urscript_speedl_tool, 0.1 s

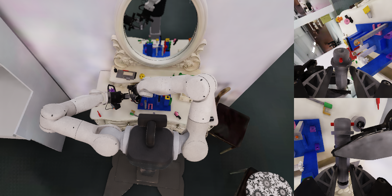R -74 1010 598, -33 85 42, -93 -37 3, 20. L -82 1024 561, 94 26 21, -33 85 41, 33. Camera 1242, 1 88 47, 100 -1 0

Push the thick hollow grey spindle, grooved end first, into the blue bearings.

speedl(in_tool([0.000, 0.000, 0.000, 0.00, 0.00, 0.00]), a=5) # right
rq_move(255) # right
speedl(in_tool([0.001, -0.003, -0.086, 0.00, 0.00, 0.00]), a=5) # left
rq_move(152) # left
